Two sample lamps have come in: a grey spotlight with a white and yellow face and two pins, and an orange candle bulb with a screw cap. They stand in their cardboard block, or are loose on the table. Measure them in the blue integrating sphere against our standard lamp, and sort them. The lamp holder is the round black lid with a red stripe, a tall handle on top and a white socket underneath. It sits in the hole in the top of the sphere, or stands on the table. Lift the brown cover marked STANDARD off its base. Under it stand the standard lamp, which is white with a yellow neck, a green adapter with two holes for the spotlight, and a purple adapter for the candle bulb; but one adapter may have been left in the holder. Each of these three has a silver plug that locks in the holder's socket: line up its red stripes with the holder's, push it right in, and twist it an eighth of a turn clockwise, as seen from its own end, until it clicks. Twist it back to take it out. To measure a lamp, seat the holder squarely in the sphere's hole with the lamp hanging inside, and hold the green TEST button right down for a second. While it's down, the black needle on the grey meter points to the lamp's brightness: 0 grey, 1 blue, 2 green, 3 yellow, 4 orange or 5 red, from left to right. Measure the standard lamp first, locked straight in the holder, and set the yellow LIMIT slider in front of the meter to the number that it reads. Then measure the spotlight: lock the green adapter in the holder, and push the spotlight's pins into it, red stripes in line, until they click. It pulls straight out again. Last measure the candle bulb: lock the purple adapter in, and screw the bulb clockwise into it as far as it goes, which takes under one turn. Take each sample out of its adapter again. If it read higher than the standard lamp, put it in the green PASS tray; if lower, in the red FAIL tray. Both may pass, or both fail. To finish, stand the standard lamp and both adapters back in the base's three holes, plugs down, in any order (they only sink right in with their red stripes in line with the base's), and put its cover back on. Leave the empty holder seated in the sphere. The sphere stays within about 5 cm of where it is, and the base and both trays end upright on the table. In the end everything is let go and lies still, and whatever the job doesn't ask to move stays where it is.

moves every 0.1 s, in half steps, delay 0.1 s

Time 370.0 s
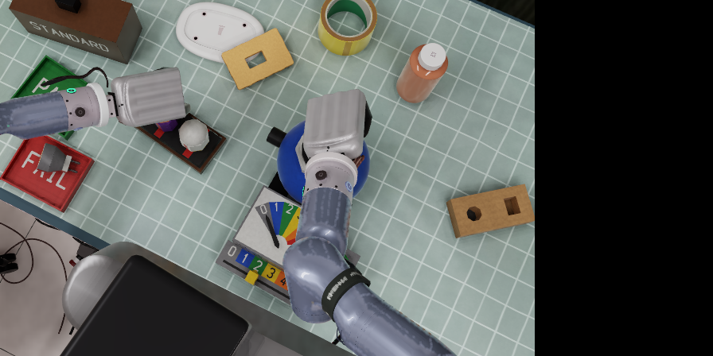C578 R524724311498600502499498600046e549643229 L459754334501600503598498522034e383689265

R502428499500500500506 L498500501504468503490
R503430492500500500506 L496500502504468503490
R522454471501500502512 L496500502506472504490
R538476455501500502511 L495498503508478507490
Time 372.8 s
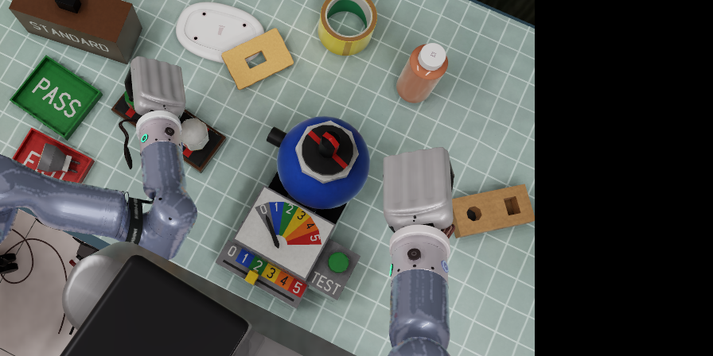C578 R545707286499600502499498600071e565625200 L458753335497600502496498600034e425681284

L497500499501464502490
L497500499500464500490
L497500499500464500490
L497500499500464500490
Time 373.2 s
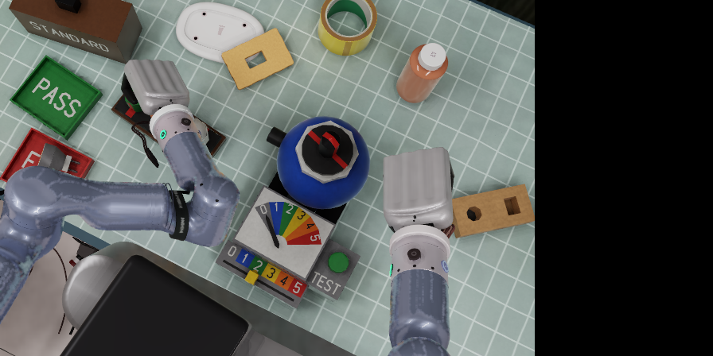C578 R545707286499600502499498600071e565625200 L458753336496600501471498596034e437682280

L497498499500468500490
L499494498500472500490
L500490500500484500490
L500488500
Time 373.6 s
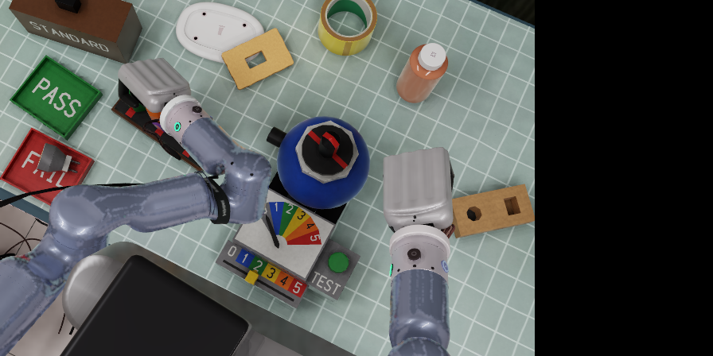C578 R545707286499600502499498600071e565625200 L457752335496600500452498588034e449681275

L498486501
L498488501
L499492503
hold
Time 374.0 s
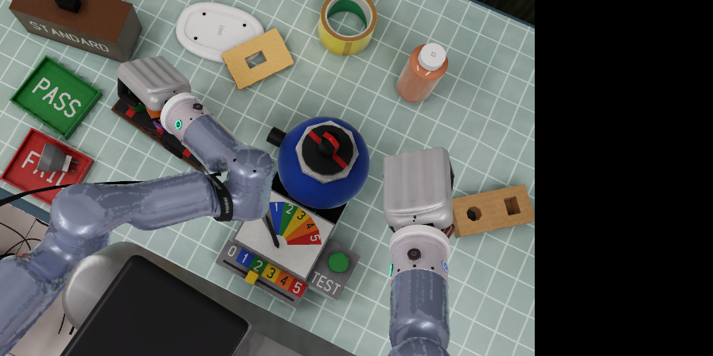C578 R545707286499600502499498600071e565625200 L457750335496600500451498587034e450679276

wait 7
L498484501
L498466501
L493432504501502497490
L488406504501504493490
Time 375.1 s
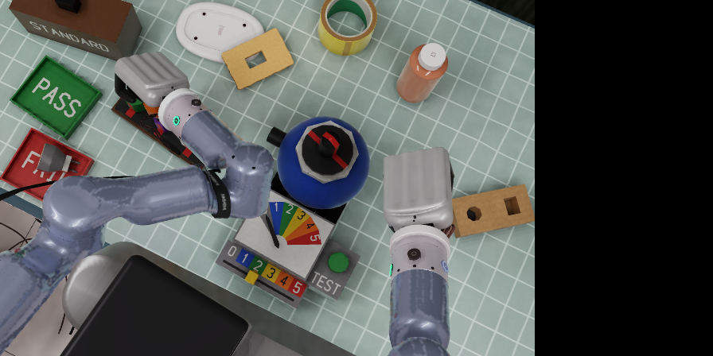C578 R545707286499600502499498600071e565625200 L457743335497600500452499588034e443676280

L461430512506508481490
L442468518508514471490
L429492515505516471490
L436496519508518467490
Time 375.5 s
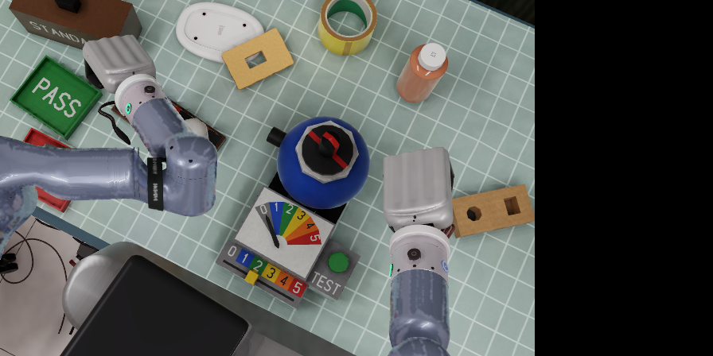C578 R545707286499600502499498600071e565625200 L447734338514599503459503591034e420671286

L437500518508518467490
L435500517507518470490
L437500518508518467490
L436500516508518467490
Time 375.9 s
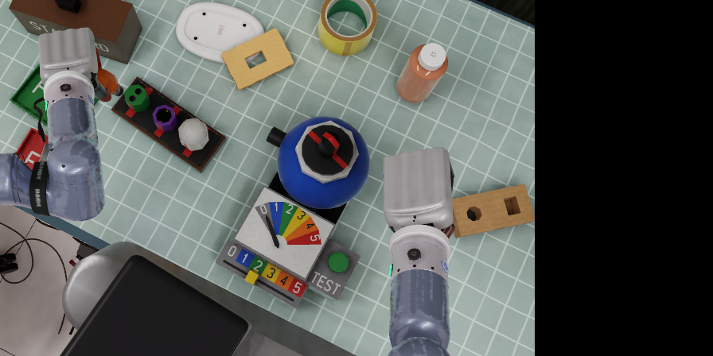C578 R545707286499600502499498600071e565625200 L436735341535594505471506595034e393669282

L435498517507518470490
L436498516506518468490
L436498516508518467490e416490399
L433502518509518469490e438502406
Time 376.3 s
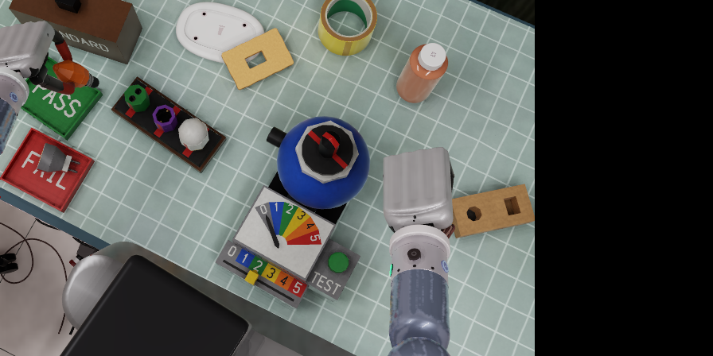C578 R545707286499600502499498600071e565625200 L422735344559581503486506599034e368666263

L433506518508516467490
L434510515506516468490
L450536511505514475490
L464554509504510480490
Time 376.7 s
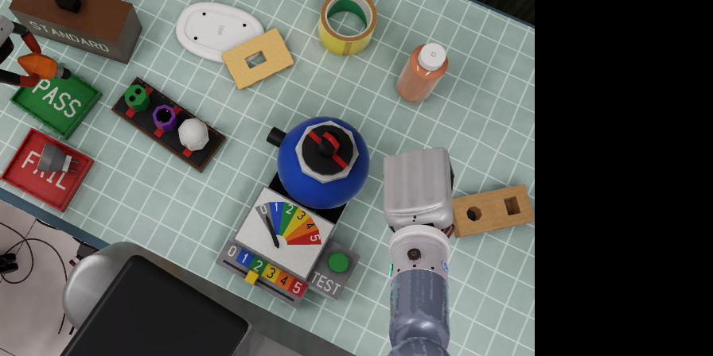C578 R545707286499600502499498600071e565625200 L409738348574567500498502600034e362670250

L479556503503508483490
L490548503502504490490
L502542499
L506534499
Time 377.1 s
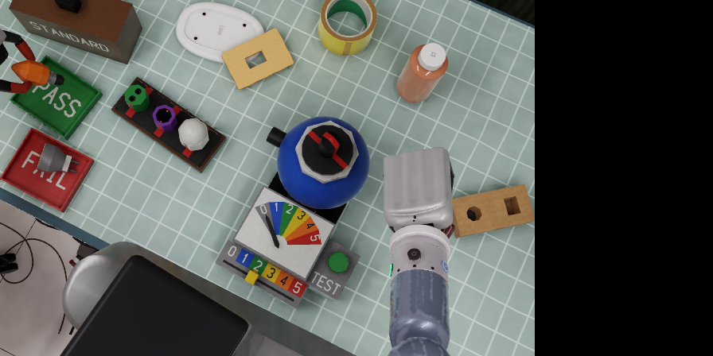C578 R545707286499600502499498600071e565625200 L406747348579562498502501600034e365680249

L503526501
L503522501
L502518499
L502516499
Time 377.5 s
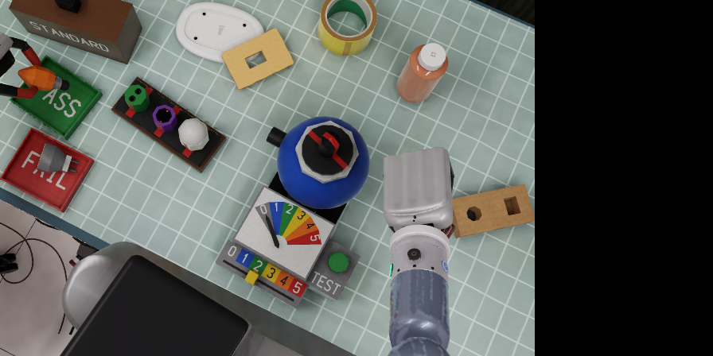C578 R545707286499600502499498600071e565625200 L406753348579561498502501600034e368684249

L503514501
L504514500
L504514500
L502510499
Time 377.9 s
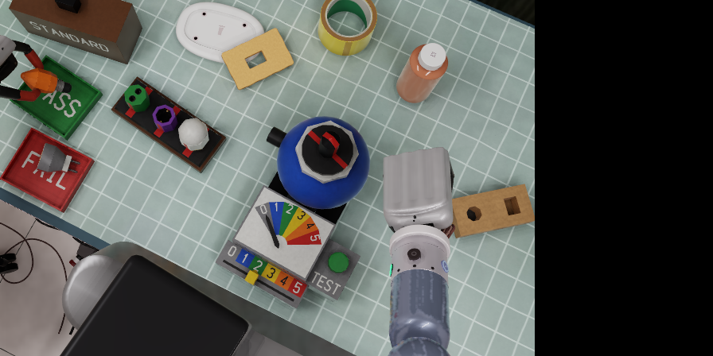C578 R545707286499600502499498600071e565625200 L406755348579561498502501600034e369686249

L502504499
hold
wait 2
L504516498
L504528498
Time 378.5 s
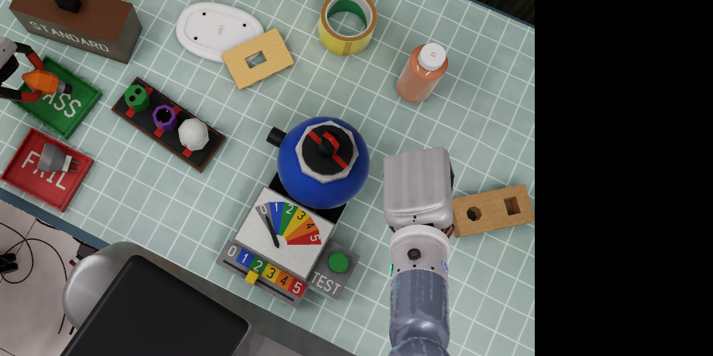C578 R545707286499600502499498600071e565625200 L406757348579561498502501600034e370688250

L504530498
L502522499
L502518499
L502516499
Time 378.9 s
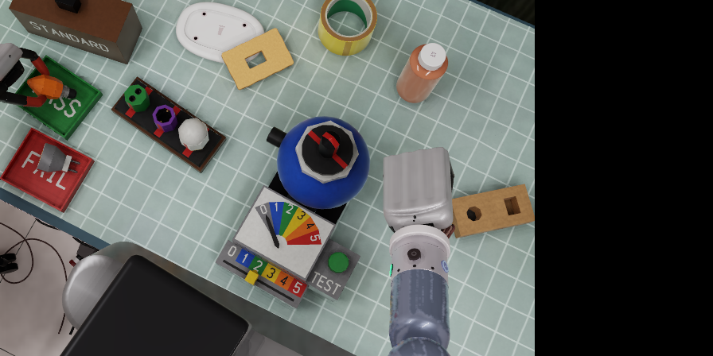C578 R545707286499600502499498600071e565625200 L407762348579561498502501600034e373691250

L502508499
L502508499
L503512501
L502514499
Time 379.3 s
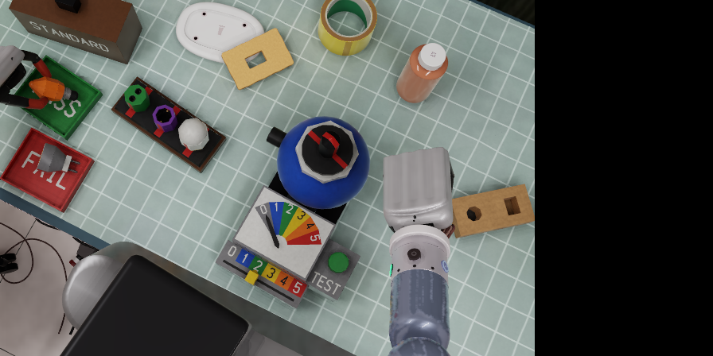C578 R545707286499600502499498600071e565625200 L407764348579561498502501600034e375693251

L502510499
L500504500501500502526
L501500502501500502526
L500500500500500500519
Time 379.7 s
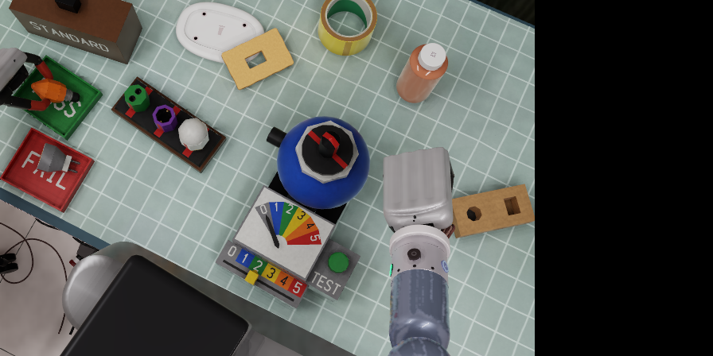C578 R545707286499600502499498600071e565625200 L407765348579562498502501600047e376694251

L500502500500500500506
hold
hold
hold
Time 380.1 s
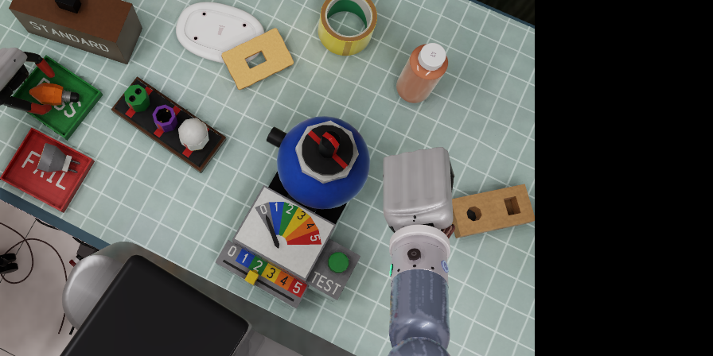C578 R545707286499600502499498600071e565625200 L407766348579562498502501600049e374692251

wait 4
L499478498
L499456498
L497422504500500504500
L497400508501502506500
L504416527504508522500
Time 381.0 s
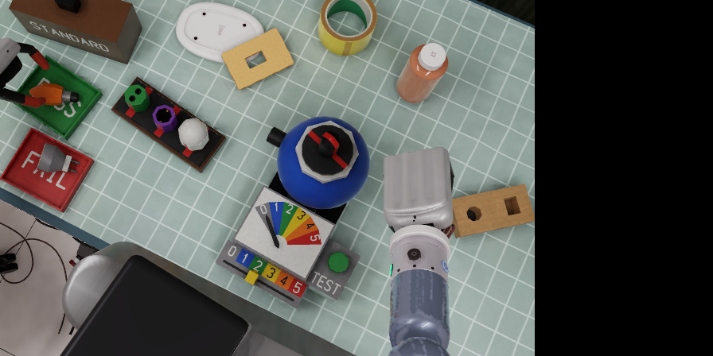C578 R545707286499600502499498600071e565625200 L408751349578562498502500600049e369684251

L509446540506510535500
L516464546505512538500
L514474547505512538500
L512478547506512539500
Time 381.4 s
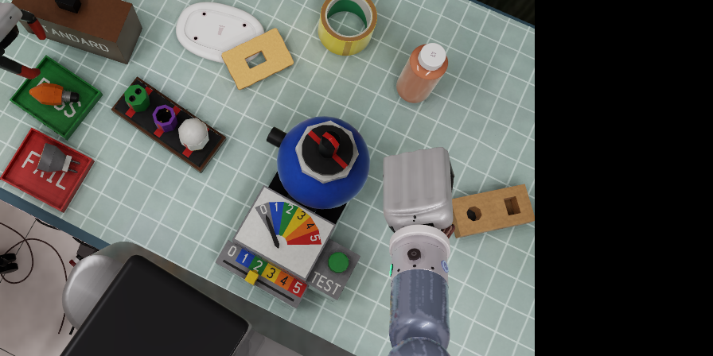C578 R545707286499600502499498600071e565625200 L410743358560580495510498599049e368671260

L514478547508512538500
L512478547507512537500
L510478547505510538500
L509476549506510539500
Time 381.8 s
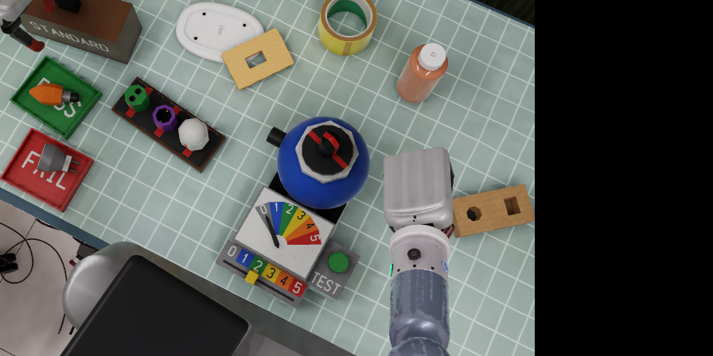C578 R545707286499600502499498600071e565625200 L414738368536593495520497598049e375661272

L509476549506510539500
L509478549507510537496
L507480546506510535500
L503490528504506522500
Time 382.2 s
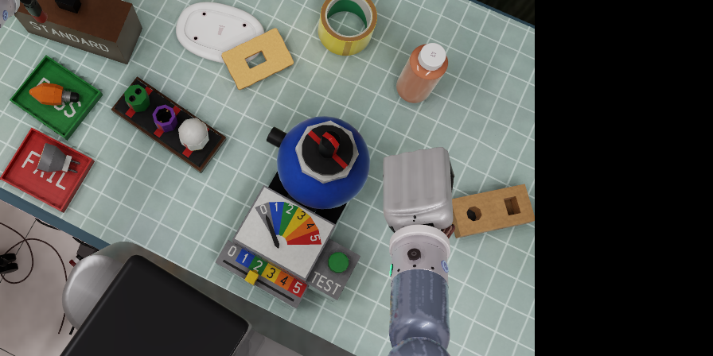C578 R545707286499600502499498600071e565625200 L416734377510599498529499596049e386653282

L498510514504502512500
L493526508501500506500e518516509
L502530504500500504500e520518508
L498524505500502509500
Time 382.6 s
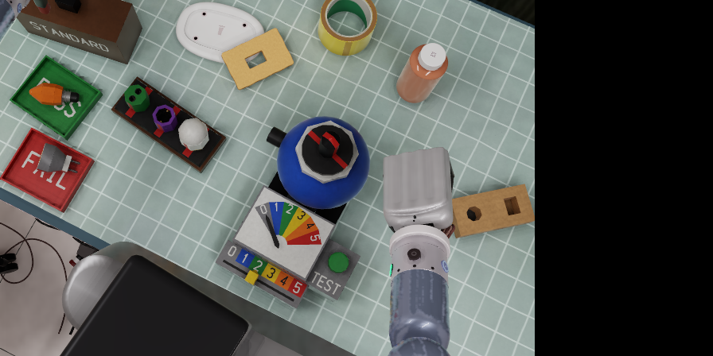C578 R545707286499600502499498600071e565625200 L417737380506600499529499596049e391653284

L499520503
L499516503499500503500
L499516503
L499514503502502504500
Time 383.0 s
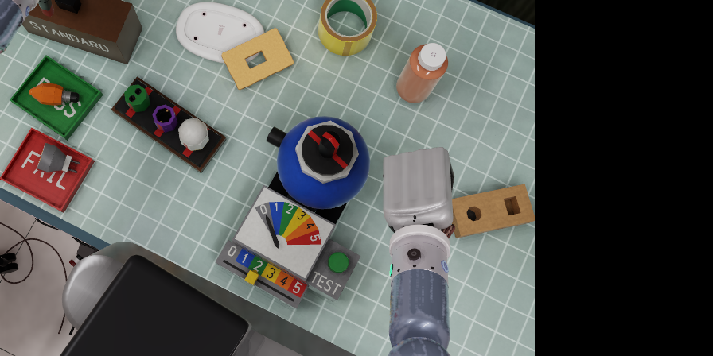C578 R545707286499600502499498600071e565625200 L417740381502600499530500595049e394656285

L499514503
L498510501
L498504501
L497502499
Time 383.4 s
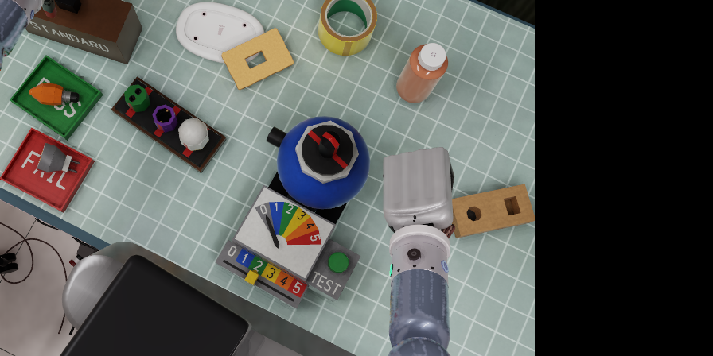C578 R545707286499600502499498600071e565625200 L417742381501600500531500595049e394659285

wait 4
L500514500499500503500
L500526500
L500528500
L500522500
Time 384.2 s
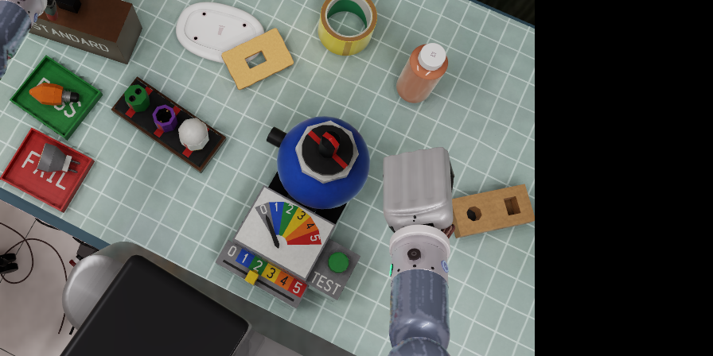C578 R545707286499600502499498600071e565625200 L417746381500600499531501595049e395662286

L498512501
L500512500
L500512500
L499514498
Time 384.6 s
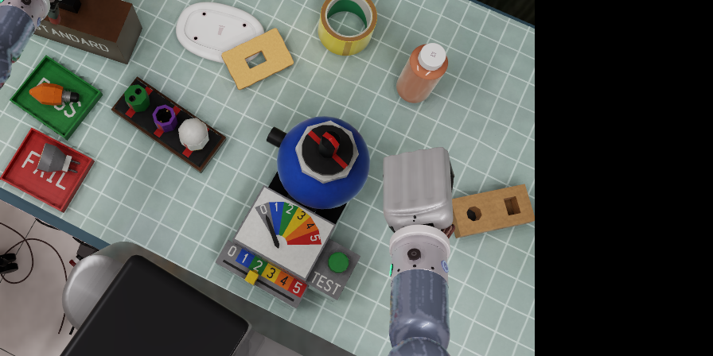C578 R545707286499600502499498600071e565625200 L417749381500600500531501595049e396665285

L500514500
L498512501
L500506500500500500460
L500502500500500500460
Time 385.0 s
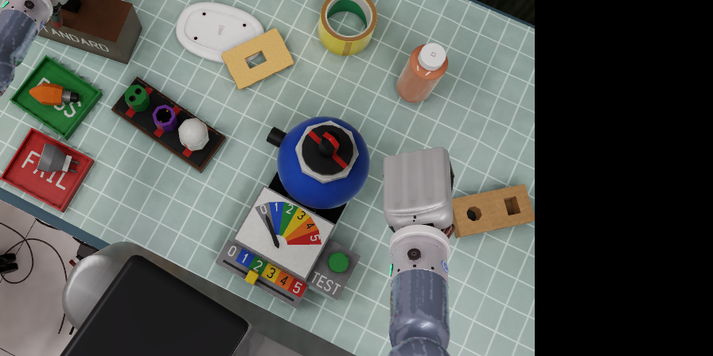C578 R545707286499600502499498600072e565625200 L417751381500600499531501595021e396667285

L498500501500500500483
L498498501500500500486
L498498501500500500486
L498498501500500500486
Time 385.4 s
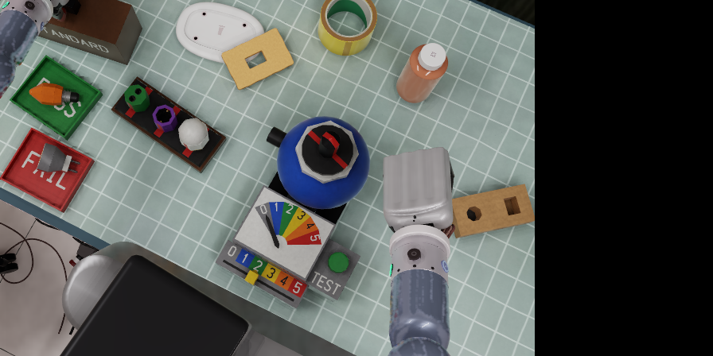C578 R545707286499600502499498600072e565625200 L417751381500600499531501595019e396666285

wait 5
L500456500
L500410500
L496382506
L496384504
L517406480499504503490
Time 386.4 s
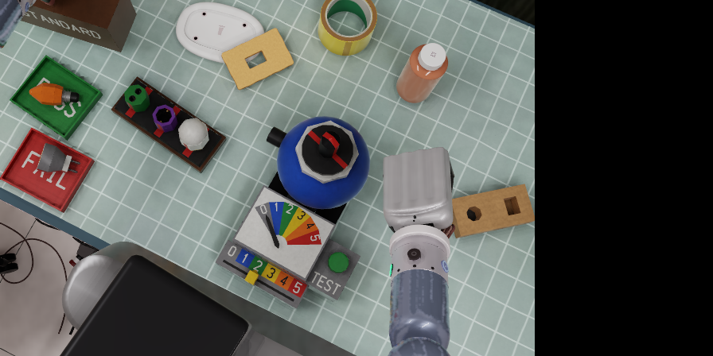C578 R545707286499600502499498600072e565625200 L417734381500600499531501595019e395650286

L538426459499508503490
L549464447500510500490
L548486447501510502490
L549498445500510500490
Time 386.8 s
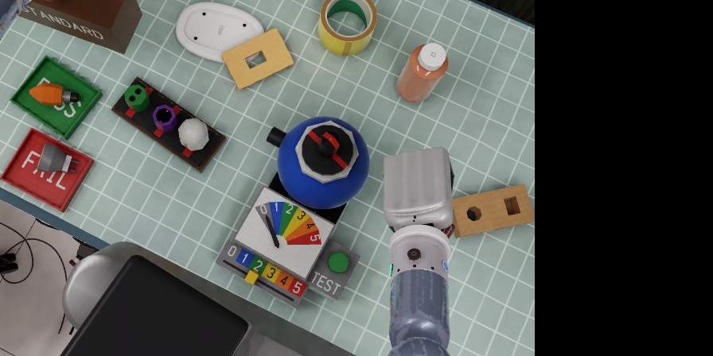C578 R545707286499600502499498600072e565625200 L424722373499600499535502594019e394635283

L551498446500512500490
L549498447502512499490
L549498447502510499490e510480497
L551496446500510500490e515480499
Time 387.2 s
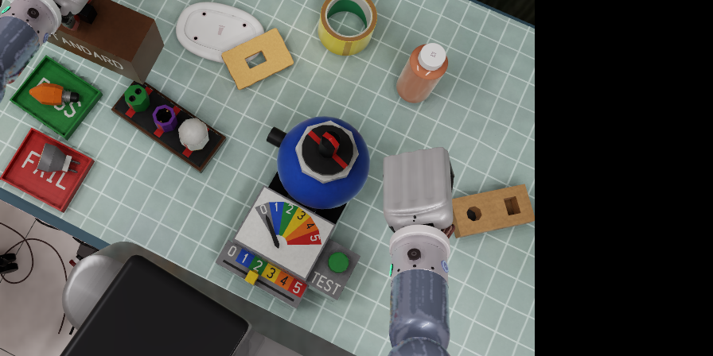C578 R545707286499600502499498600072e565625200 L434723361500600498542501591019e393632281

L549496447502512504490
L549498447500510500490
L552498447500510500490
L551496450502510499490
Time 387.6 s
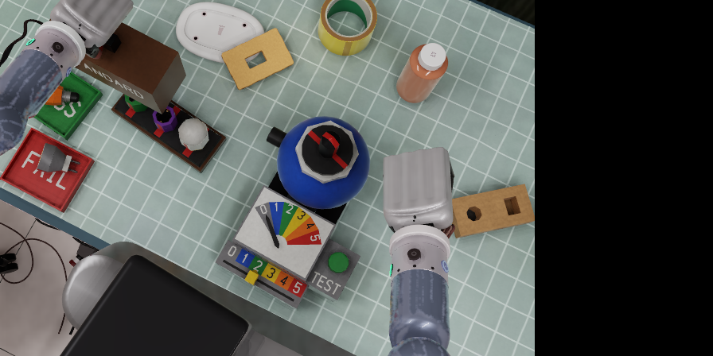C578 R545707286499600502499498600072e565625200 L444723349499600498549502587019e396630281

L546498453502510499490
L534500465500508500490
L529502472500506500490
L526504476
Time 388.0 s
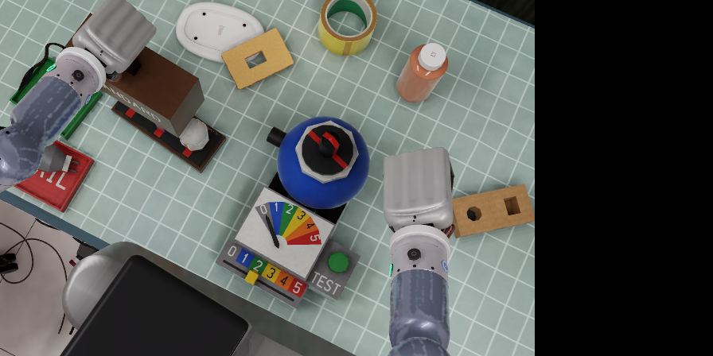C578 R545707286499600502499498600072e565625200 L450723342499600499553502585019e397629282

L526506476500506500490
L522504480
L517502485
L515502486500504500490
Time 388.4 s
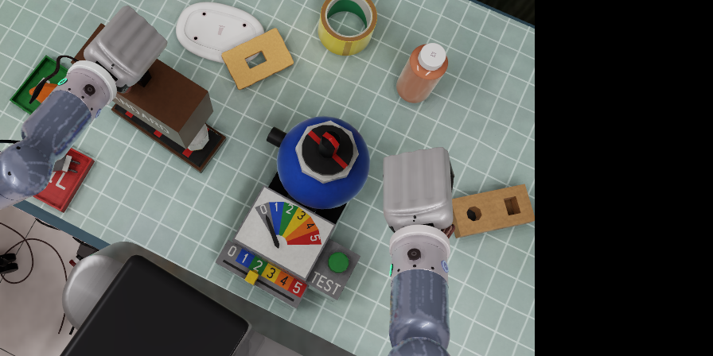C578 R545707286499600502499498600072e565625200 L454724338499600499554502584019e399630283

L513502487
L514502488
L516502488502504499490
L513502489
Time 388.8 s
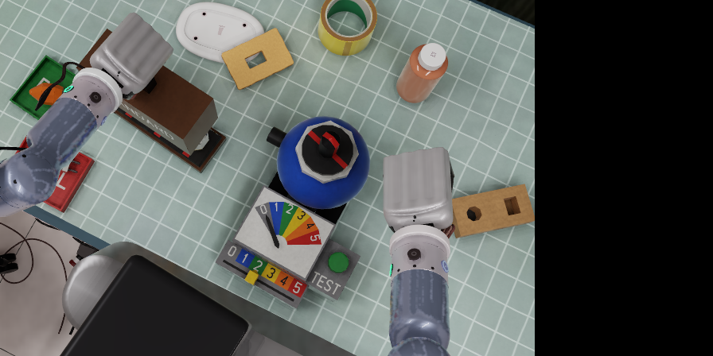C578 R545707286499600502499498600072e565625200 L456724336498600499556502583019e400631284

L508500494
L506500499
L506500499
L504498500
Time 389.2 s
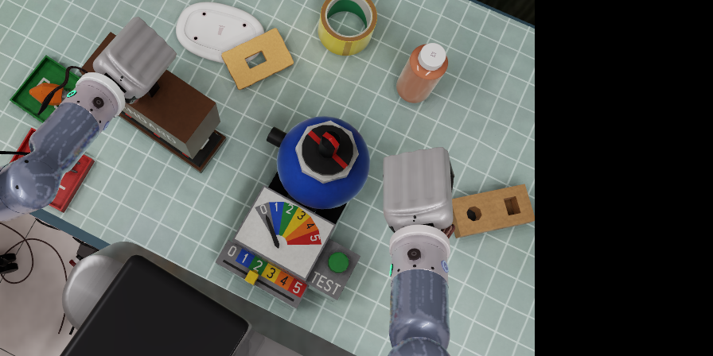C578 R545707286499600502499498600072e565625200 L457725335499600499556502583019e400632284

L503498501
hold
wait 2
L503528501497500499490
L504554504
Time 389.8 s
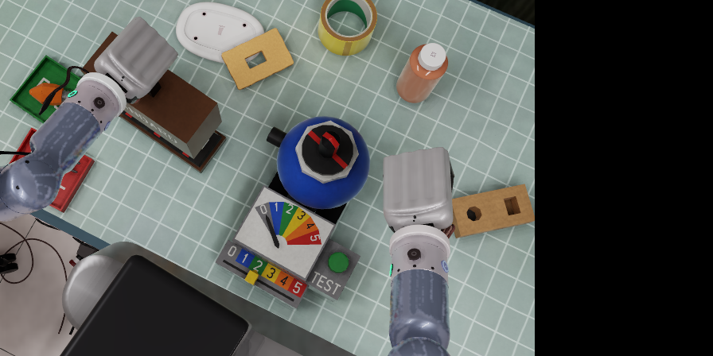C578 R545707286499600502499498600072e565625200 L458725335499600499557501582019e400633284

L498546501
L497538499
L496538502
L495542498
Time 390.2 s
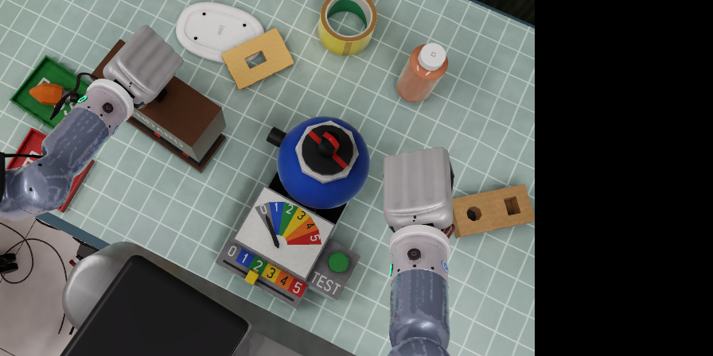C578 R545707286499600502499498600072e565625200 L458733336500600499557501582019e401640287

L496534500
L498524501
L497520499
L497518499
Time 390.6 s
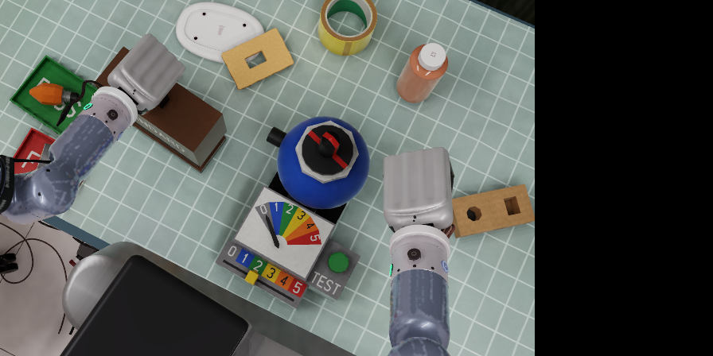C578 R545707286499600502499498600072e565625200 L458739335500600498557502582019e401646288

L496516500
L496516500
L496516500
L497516499
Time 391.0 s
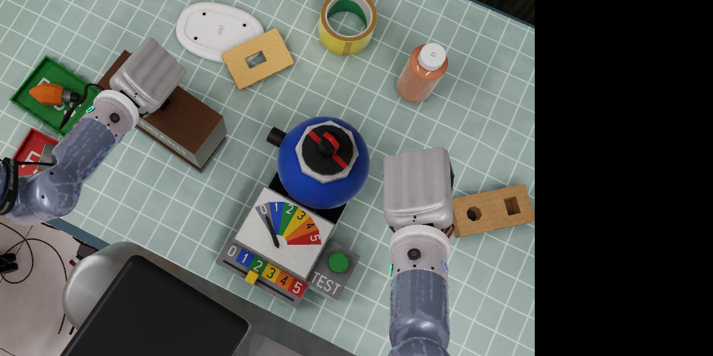C578 R545707286499600502499498600072e565625200 L458742335500600498557502582019e402649288

L497510499
L496506500
L496502502
L496502502
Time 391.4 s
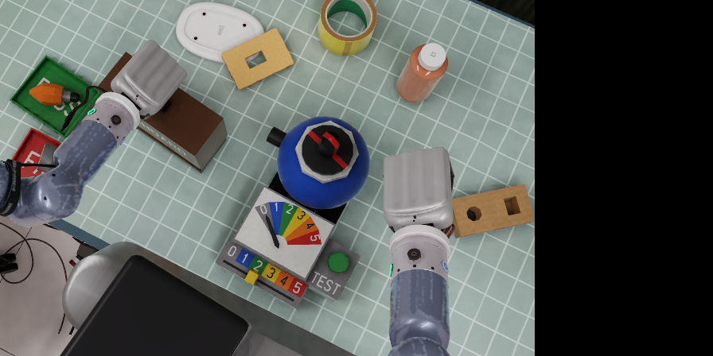C578 R545707286499600502499498600072e565625200 L458743336500600499557501582019e402650288

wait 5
L497506499498500501490
L495510498
L496514497
L499516498
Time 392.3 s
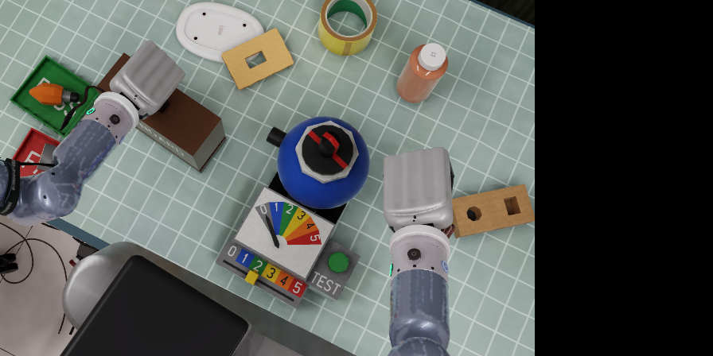C578 R545707286499600502499498600072e565625200 L457745335499600498557503582019e402651288

L500514500
L500514500
L500510500
L499504498
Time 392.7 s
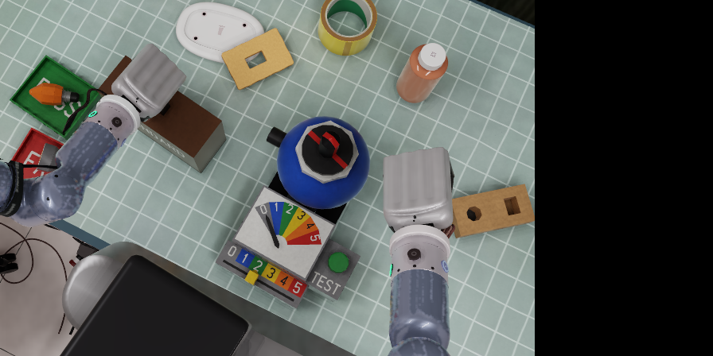C578 R545707286499600502499498600072e565625200 L457747336499600498557502582019e402653288

hold
hold
L499502498501502502536
L499502498501502502536
L499500498500500500523
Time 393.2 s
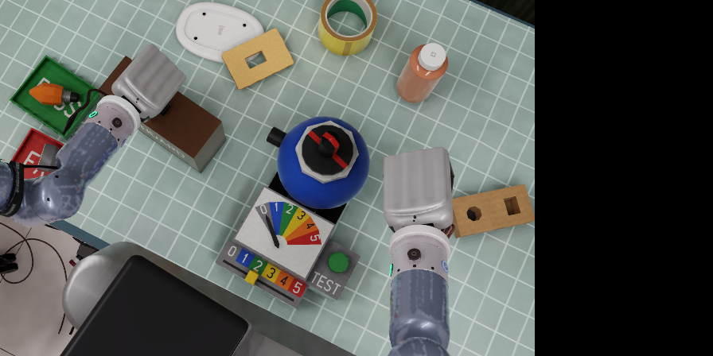C578 R545707286499600502499498600072e565625200 L457748336498600498557503582042e402653288

L502500499500500500506
hold
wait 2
L496458502500500500506
L492416502500500500506
